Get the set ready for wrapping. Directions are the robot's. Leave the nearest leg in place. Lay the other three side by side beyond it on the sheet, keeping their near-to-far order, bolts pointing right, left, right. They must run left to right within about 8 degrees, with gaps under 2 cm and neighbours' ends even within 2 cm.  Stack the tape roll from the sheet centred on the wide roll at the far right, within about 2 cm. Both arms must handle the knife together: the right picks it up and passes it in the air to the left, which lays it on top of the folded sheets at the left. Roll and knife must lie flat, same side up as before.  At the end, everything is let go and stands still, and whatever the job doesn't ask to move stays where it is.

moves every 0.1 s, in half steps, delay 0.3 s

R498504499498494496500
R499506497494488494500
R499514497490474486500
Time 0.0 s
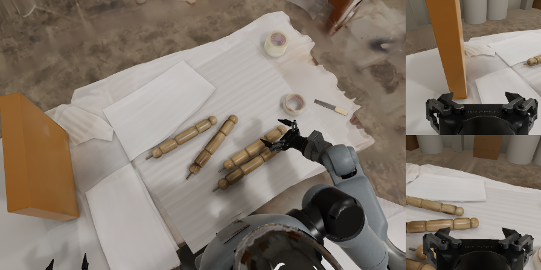C573 R556773344441560555568499574102e631732218 L387767229484557580599505516102e481741135

R499520497486464481500e596448614
R501522498487456475492e605426648
R504532490486450467492
R503532492487448465491
R500532496491446466495
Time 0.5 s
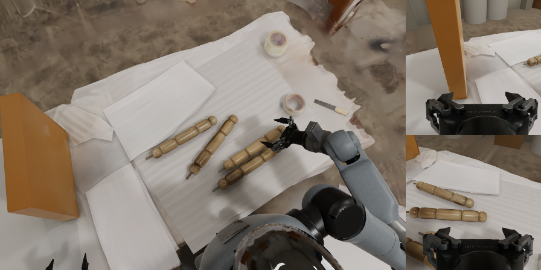C573 R555776342438570536550500587101e643725235 L387767229484557580599505516102e481741135

R500532496495446463493e522400670
R500530496498448463495e499394668
R500534488499448464492
R502538489502448463494
R502548489506448461487
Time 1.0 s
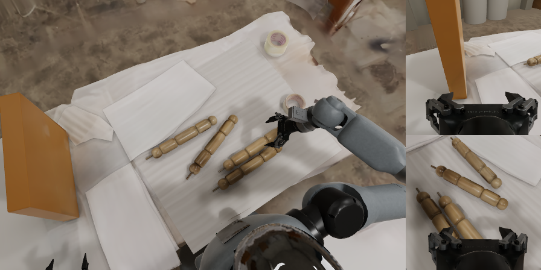C573 R555784340454589503505499600089e655703277 L387767229484557580599505516102e481741135

R503556492510448462490
R504562486511454464484
R506564487512460470488
R506550487507472478489
R505534489505482484494
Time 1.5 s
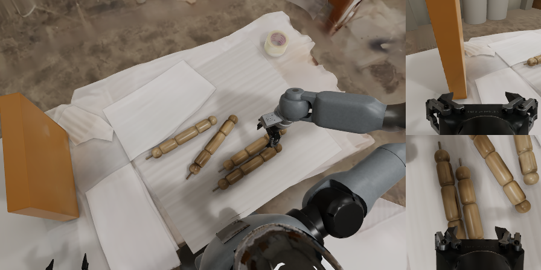C573 R554795338487599496460498592074e641678315 L387767229484557580599505516102e481741135

R502516497504492493500
R499504497
hold
hold
R496506500492500495500
